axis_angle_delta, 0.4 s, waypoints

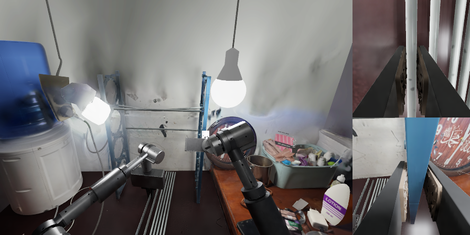R 683 -107 316, 86 -5 -50, -7 -100 -2, 14. L 706 130 25, 17 -2 -99, -12 -99 0, 8. Base. Camera 68 0 673, 94 1 -35, 1 -100 1

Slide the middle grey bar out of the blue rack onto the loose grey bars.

right position: 0.0 0.0 0.0; rotation: -0.74 0.08 0.66 0.1; gripper: 1.0
left position: 0.2 0.0 -0.5; rotation: -0.61 -0.79 0.08 0.1; gripper: 0.3
base: 0.0 0.0 0.0
